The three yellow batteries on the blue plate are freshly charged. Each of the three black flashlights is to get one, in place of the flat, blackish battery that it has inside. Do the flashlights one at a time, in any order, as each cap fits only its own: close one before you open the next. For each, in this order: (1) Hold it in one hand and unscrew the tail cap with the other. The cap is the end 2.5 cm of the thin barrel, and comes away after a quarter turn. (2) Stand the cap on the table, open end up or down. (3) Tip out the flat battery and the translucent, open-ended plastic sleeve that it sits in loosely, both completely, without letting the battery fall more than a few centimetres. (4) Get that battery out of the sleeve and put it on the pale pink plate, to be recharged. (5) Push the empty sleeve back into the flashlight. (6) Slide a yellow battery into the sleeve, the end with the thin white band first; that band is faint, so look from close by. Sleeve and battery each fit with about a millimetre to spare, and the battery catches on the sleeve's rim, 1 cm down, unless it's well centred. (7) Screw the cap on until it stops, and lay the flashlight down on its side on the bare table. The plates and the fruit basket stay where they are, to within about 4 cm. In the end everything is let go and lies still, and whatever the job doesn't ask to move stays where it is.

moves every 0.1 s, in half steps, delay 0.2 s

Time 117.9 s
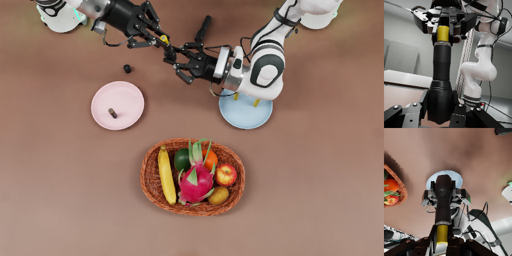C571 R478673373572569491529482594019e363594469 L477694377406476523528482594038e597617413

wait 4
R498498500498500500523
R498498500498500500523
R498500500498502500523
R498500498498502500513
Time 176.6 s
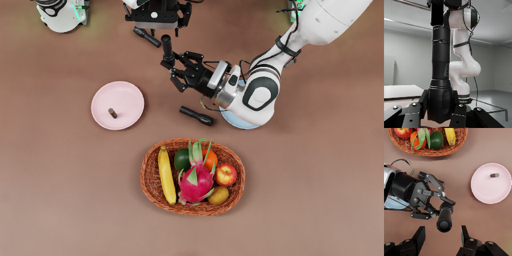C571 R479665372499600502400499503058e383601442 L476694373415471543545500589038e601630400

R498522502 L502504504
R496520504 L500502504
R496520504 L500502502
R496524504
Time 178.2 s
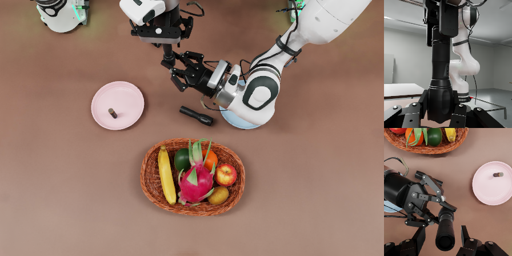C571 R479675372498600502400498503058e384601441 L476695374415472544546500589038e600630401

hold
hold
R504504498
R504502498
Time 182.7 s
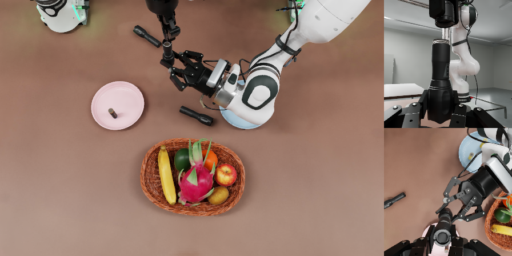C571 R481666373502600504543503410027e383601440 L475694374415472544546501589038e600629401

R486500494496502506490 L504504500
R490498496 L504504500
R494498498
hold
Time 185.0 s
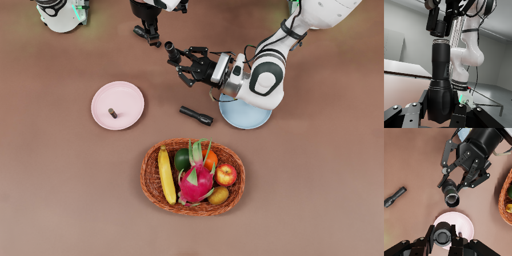C571 R467677378495600501526502403027e376597450 L480703381408485536539480590038e602621407

R446558544502522490490 L516516538510494472490
R444558546502524490490 L516516540510494472490
R442560546502526490490 L516518540510494470490
R436566550500530492490 L518522544512494466490
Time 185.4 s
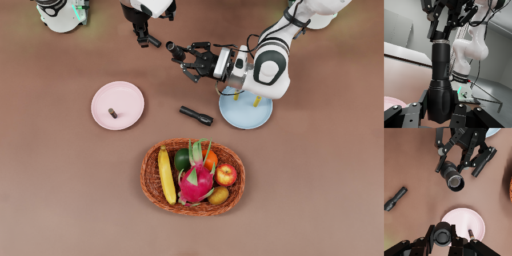C571 R460686382495600501515501401027e372595455 L482707385406494533533470589038e603616412

R446554542500524492490 L514516538508494470490
R444556544500524492490 L516514540508494470490
R442558544500526490490 L516516542508494468490
R436566546500530490490 L520520544510492466490
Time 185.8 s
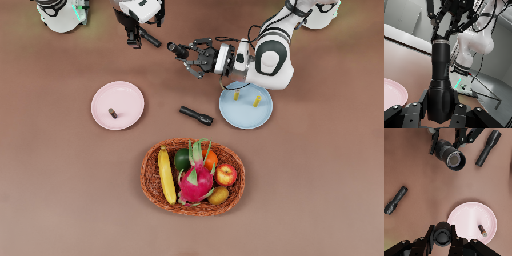C571 R453695387495600501505501400027e368594461 L484712390405503530526460588038e603612417

R446554540500526492490 L516514538508494472490
R442556540500526492490 L518512540508494472490
R442556542500528492490 L520514540510494470490
R436564544498530492490 L520520542512492468490
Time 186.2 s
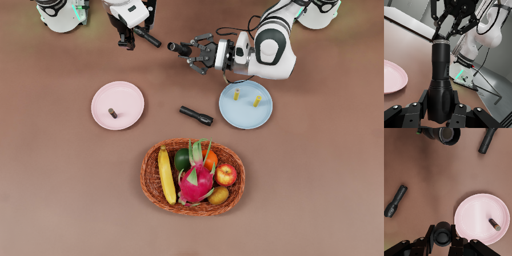C571 R446704392496600501494501400027e365594465 L486716394405514528518451586038e603608422

R444552536498526492490 L518512534508494474490
R446558536498526492490 L518512536506494472490
R446562536498528492490 L520514536508494470490
R444572536498532492490 L522516540510492468490
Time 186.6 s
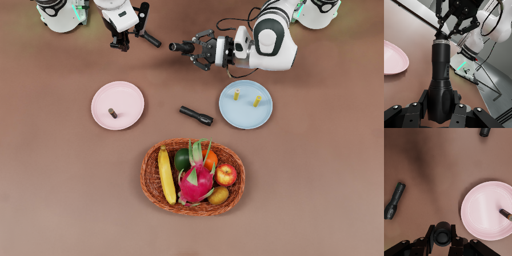C571 R439712396496600501483501402027e363594468 L489720399407524527510444582038e602605427

R452558530498526492490 L518508536506494474490
R458564526498526494490 L518508536506494474490
R464570522496528494490 L520512536508494472490
R466584522496532494490 L522516538510492468490
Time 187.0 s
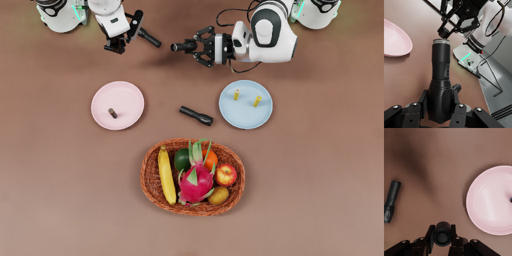C571 R433722400497600502472501404027e362594470 L491724404410534527500438578038e602603431

R474572518498526494490 L518510532506494474490
R480582514500526494490 L522512538506494472490
R490590508502528496490 L524516540508494468490
R494592506502528496490 L526518540510494468490
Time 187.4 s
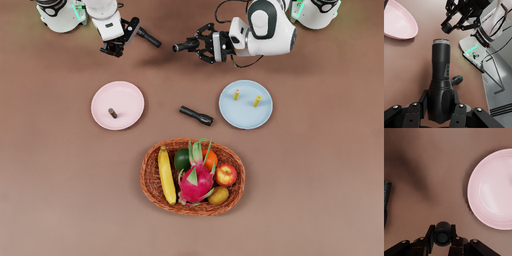C571 R429731402498600499461498408027e363594469 L493728408413543526489433574038e601602435

R496600506504522496490 L528526546512494462490
R494602502502514498490 L532534550514496456490
R492594500502510498490 L534544550516496452490
R490586500502506500490 L532550546516494450490
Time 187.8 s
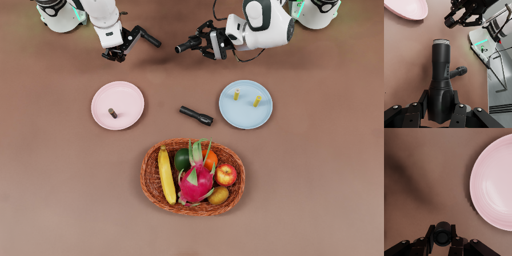C571 R429743403500600500452499412027e369595461 L495733414419553526475429566038e600601438

R492572502 L526558536516494450490
R494560500 L518568526518494450490
R498548498 L508584514516494456490
R498540496 L498596500514494464490
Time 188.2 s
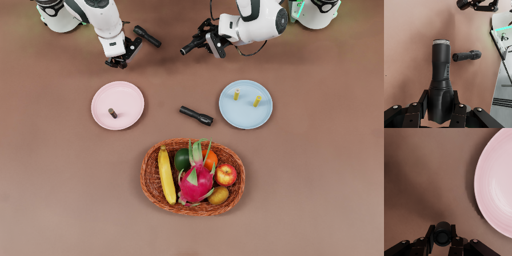C571 R428754404499600500451500413027e375597449 L500741421433568530455431556038e598602439

R498528494 L490580492508498476490
R496522496 L478556492514490486490
R498518496 L470532494520480492490
R496516498 L464514498526474494490
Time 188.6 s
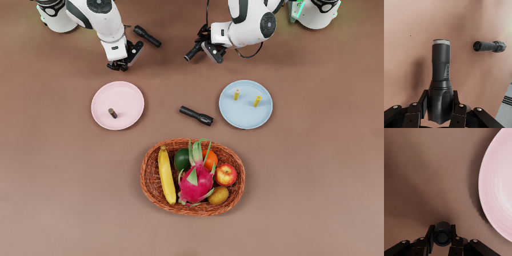C571 R428759404499600501451500413027e377599443 L502752424444575535441435547038e593606433

R496516498 L462502500530470496490
R498514500 L460490500534468498490
R498512500 L460480496536466498490
R498510500 L460474490536466498490
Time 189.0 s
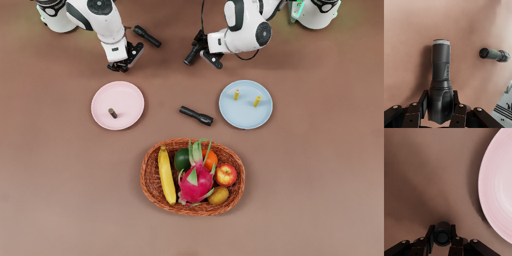C571 R428760403499600501451500413027e378599442 L499756425443572539433432529038e590610427

R498510500 L462468486538466498490
R498508500 L462466484538468498490
R498508500 L464464482540468498490
R496506502 L464464478540470498490
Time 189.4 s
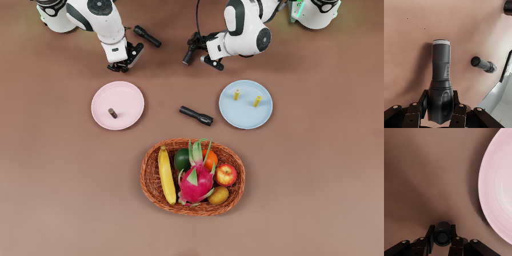C571 R428760403499600501450500413027e378600441 L495752426437566542429430503038e591611425

R496504500 L466466476540470496490
R494502500 L466468472542472496490
R494502500 L466470470542472496490
R494502502 L468472466544474496490
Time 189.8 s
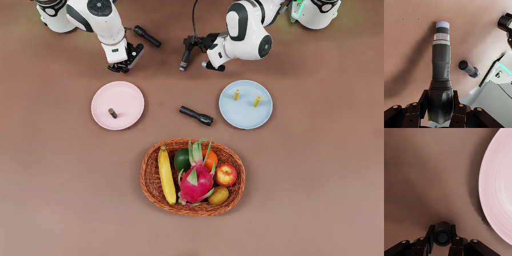C571 R428761403500600501449500414027e379600440 L491747424432558545429434477038e592611424

R494502504 L470474464544474494490
R496502504 L472476462544476494490
R496502504 L472478460544478494490
R496502504 L474482460546480492490
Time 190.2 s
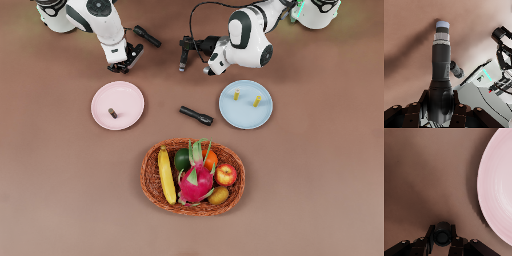C571 R428761403500600500449500414027e378600440 L488742421427549548432444452038e593613421

R496502504 L476484458546480492490
R496502504 L478488456546484492490
R496502504 L482490454546486492490
R496502504 L484496456544488492490
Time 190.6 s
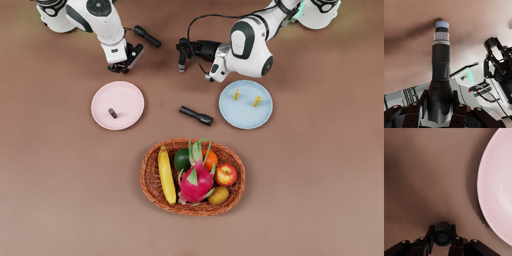C571 R428761403500600500449500414027e378600440 L484739415422540549438461432038e594615417

R496502504 L488500460540492492490
R496502504 L490504468534496492490
R496502504 L494504480522500494490
R496502504 L494506484516502496490
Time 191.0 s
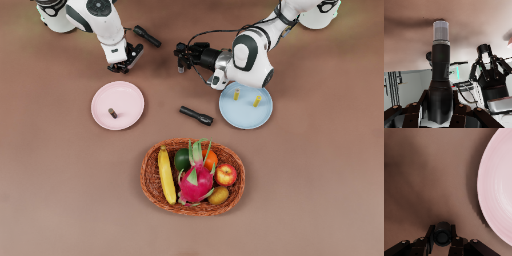C571 R428761403500600500449500414027e378600440 L482737409419530549444480420038e595619412

R496502504 L496504486516502496490
R496502504 L498504484518502494490
R496502504 L498504480518502494490
R496502504 L500506480518504494490
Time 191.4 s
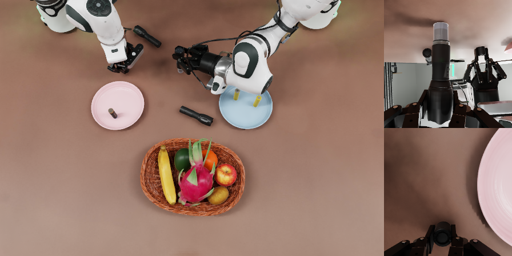C571 R428761403500600500449500414027e378600440 L481737406417526550446490416038e595623409

R496502504 L500506486512504496490
R496502504 L500506492506506498490
R496502504 L502506498500506498490
R496502504 L502506502500508498490
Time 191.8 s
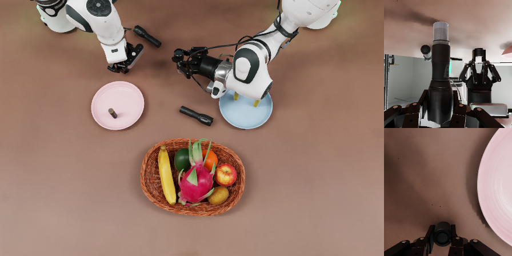C571 R428761403500600500449500414027e378600440 L481737403417523550448498415038e595625407

R496502504 L504504502498508498490
R496502504 L504504502498508498490
R496502504
R496502504
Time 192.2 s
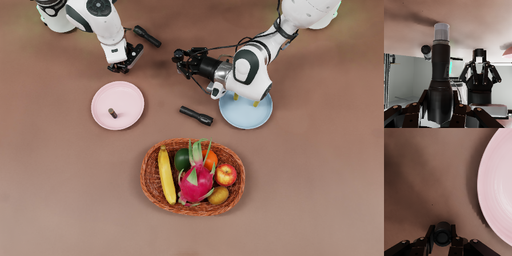C571 R428761403500600500449500414027e378600440 L481737403417523551447499415038e595625406

R496502504
R496502504
R496502504
R496502504
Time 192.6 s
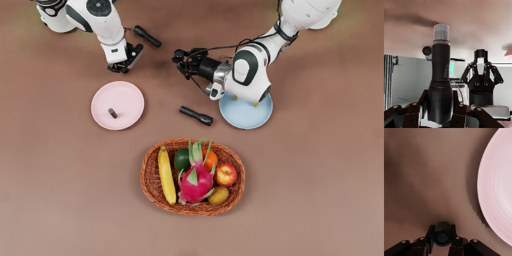C571 R428761403500600500449500414027e378600440 L481737403419524553445499416038e595626406

R496502504
R496502504
R496502504
R496496504500500500531 L500482500
R496490504500500500531 L500468500
R496478504500500500531 L500454500
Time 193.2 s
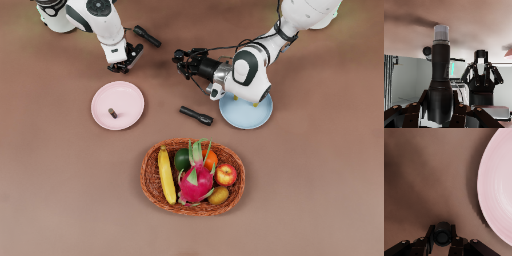C571 R428761403500600500449500414027e378600440 L481737403419523553445499416038e595626406

R498464502500500500521 L502442500
R506442498498500500507 L504436502
R506424494 L506432506
R506428492 L508434510
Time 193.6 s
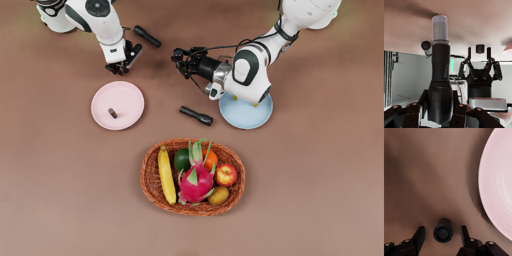C571 R427762404500600502448501414058e378600440 L480733402418522553445499416038e595624407

R506438492 L512436514
R504454496 L516428512488498500490
R504466500 L520420508480498504490
R504472502 L522430502468496510490
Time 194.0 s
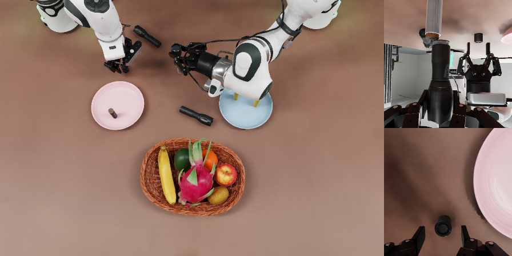C571 R427756403499600501448500414058e376598446 L479725401419522554445498417038e597620411

R504474500 L524444498456496516490
R504478500 L526460494450494522490
R502484500 L524472490446492524490
R502492502 L522478486446492524490
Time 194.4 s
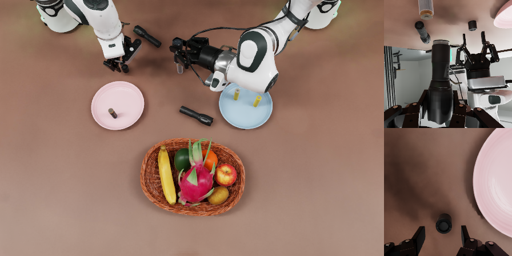C571 R428754403499600501449500414058e375597449 L481716400418525552444484419038e600613417

L520480484446492524490
R502504502 L518478482444490524490
R502506500 L518478482444490524490
R502504498 L520478482444490524490
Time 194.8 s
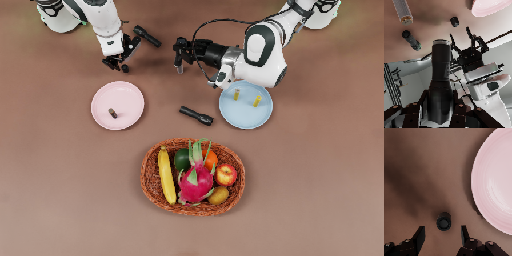C571 R427752403499600499449499414058e374596452 L484713398415526546448457426038e602609421

R502504498 L520478482444490524490
R520484498502514498500 L522478480444490524490
R538464498502526498500 L522480480444490522490
R560454496500538500500 L522480480444490522490
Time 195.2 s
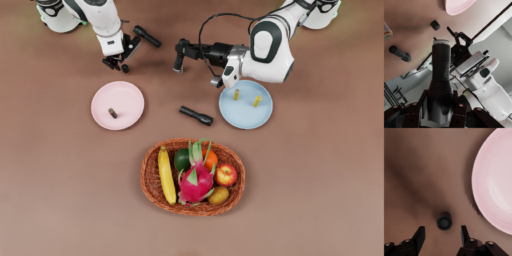C571 R427752404500600500449500414058e373596452 L486711395411524538456434440038e603607424

R576448494498546500500 L522480480444490522490
R586452494498552500500 L522480480444490522490
R586458494500554500500 L524478480444492524490
R584464492500554502500 L524476478444492524490
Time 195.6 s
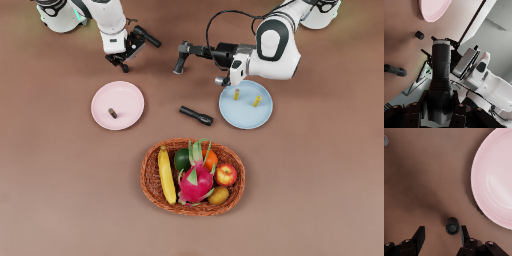C571 R435747404500600500434501425058e373596454 L488709391408522531466415459038e605605426

R584468490500554502500 L524474478444492526490
R586472490500554502500 L526474476446490526490
R586478488500552502500 L526476476446490526490
R588484486502552502500 L526476476446490524490
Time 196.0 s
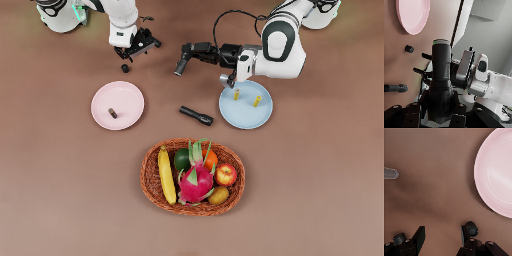C571 R446740404501600500416501446058e374596455 L490708388405518526477404483038e606604427

R588488482502552504500 L526476476444490524490
R590490480502552504500 L524474476444490524490
R592490478502552504500 L524474476446490526490
R592490478502552504500 L524476476446490526490
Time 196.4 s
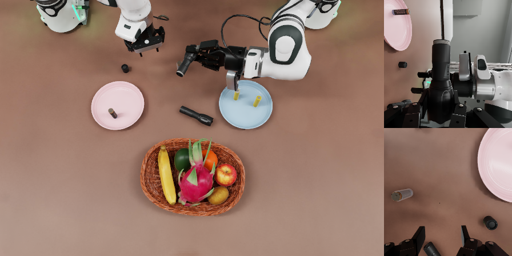C571 R457734405502600500405501470058e376596453 L493706385403511522490401508038e608604426

R592490478500552504500 L524478474446490526490
R592492476500554504500 L522482472446490526490
R592496476500554504500 L520484470446488526490
R584524474500546504500 L518486470448488526490
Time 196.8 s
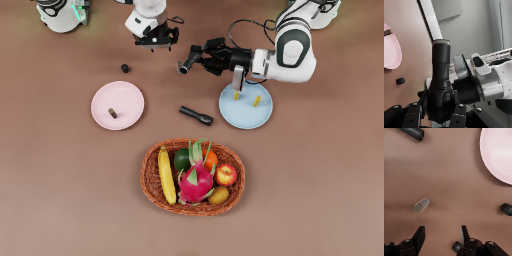C571 R469730405502600501400502497058e380598449 L496702382402504520503406533038e609605426

R574552470498540504500 L516490470450488526490
R552558470498526504500 L510494474464490520490
R534552470500516504500 L508494472462490520490
R524536468498508502500 L508490468458490522490
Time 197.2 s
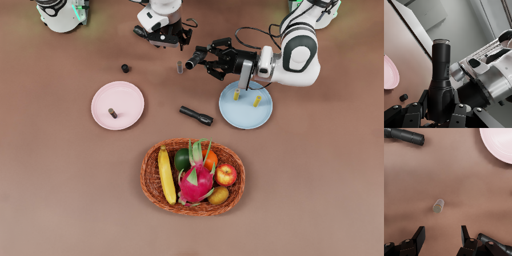C571 R479730406501600501402501519058e384600444 L499700379402496519514418555038e610605424

R518522466496506500500 L510488466450492524490
R516514468494504500500 L512488464448492526490
R514514470494504500500 L514492466446494526490
R514514476 L516494468446494524490
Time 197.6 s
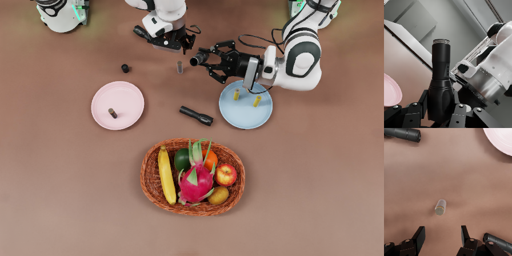C571 R481733405500600503403500523058e388603440 L501698376402490518520432571038e611607421

R510514484 L514496472448496522490
R508512490 L512496474454496520490
R504506496 L508498478460496518490
L508498480462496518490
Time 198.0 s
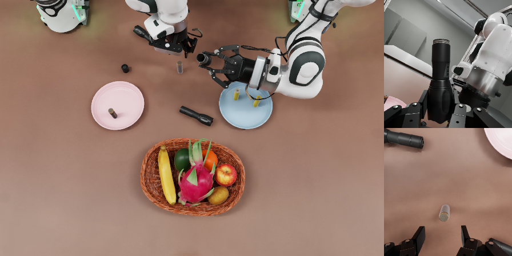C571 R483735402500600501403500525058e389604438 L503696372404483520526454585038e612610416

R498496500 L508498482462498516490
R496494502 L508498482462498516490
R496494502 L506500484470496512490
R494494502 L502502488480496508490
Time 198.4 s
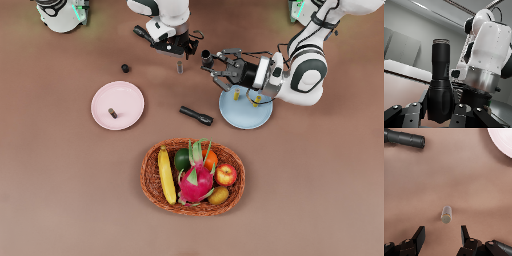C571 R484736402500600501403500525058e390605437 L505695370405478523529472591038e613612413

R494494502 L500504492488496504490
R494494502 L500504496492498504490
R494494502 L500504498492498502490
R494494502 L500504496492498502490
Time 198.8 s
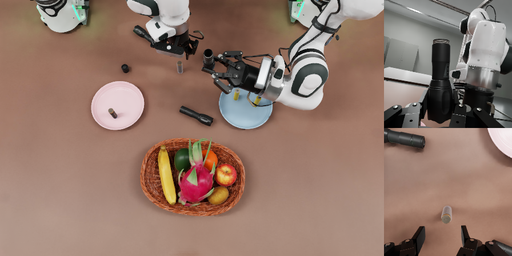C571 R484736402500600501403500525058e390605437 L506694369406477524529480593038e613614411

R494494502 L500504496494498502490
R494496502 L500504498
R494498504
R494500504
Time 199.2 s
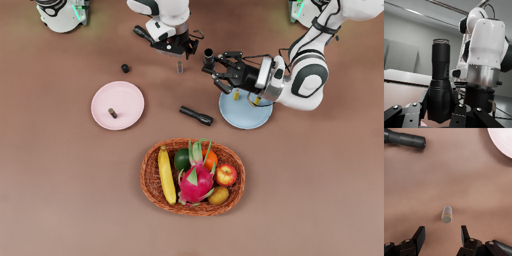C571 R484735401501600500403500524058e390605437 L506694368406476525529483594038e613614411

R494502504
R494502502
hold
hold
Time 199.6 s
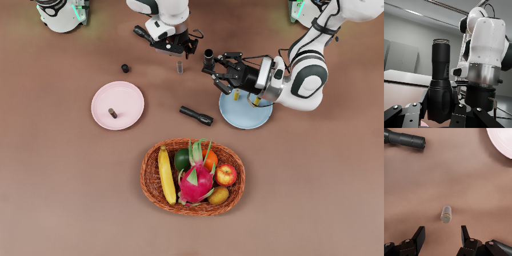C571 R483735402500600500403500524058e389604438 L506695368406476524529483594038e613615411

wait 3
R500520500
R500536500
R500546498
R504552496
